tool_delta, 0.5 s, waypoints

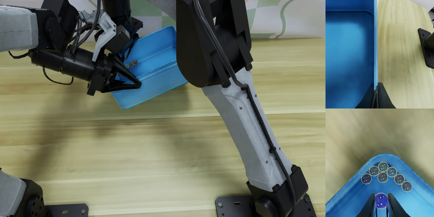R -90 475 455, -3 100 1, 52 1 85, 13. L -47 419 328, 89 45 -3, 15 -37 -92, 3. Camera 550, 2 84 53, 100 -3 0

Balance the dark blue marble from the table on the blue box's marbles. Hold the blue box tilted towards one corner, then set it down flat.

R501500480500505500487 L500506499500500500497
